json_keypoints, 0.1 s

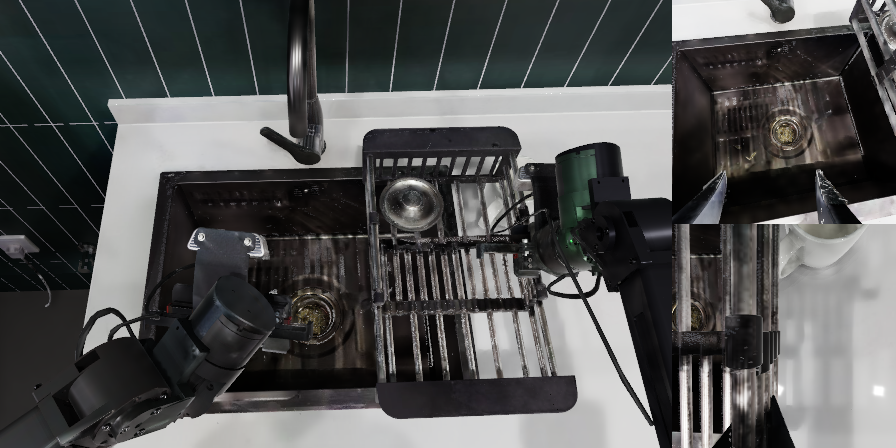R 358 -282 170, 34 6 -94, -2 -100 -7, 8. L 295 62 224, 68 -16 -72, -17 -98 6, 55. Camera 67 -28 829, 46 -2 -89, -4 -100 0
{"right": {"points": [316.3, -289.1, 282.0, 357.9, -267.6, 170.6, 357.5, -295.8, 168.6]}, "left": {"points": [213.4, 81.3, 310.5, 288.3, 25.1, 226.5, 300.9, 99.0, 221.9]}}

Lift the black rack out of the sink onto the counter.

{"right": {"points": [312.8, -327.8, 281.5, 352.8, -312.4, 169.0, 352.7, -332.4, 168.0]}, "left": {"points": [226.7, 99.5, 295.8, 307.1, 46.2, 215.0, 320.4, 120.4, 214.5]}}
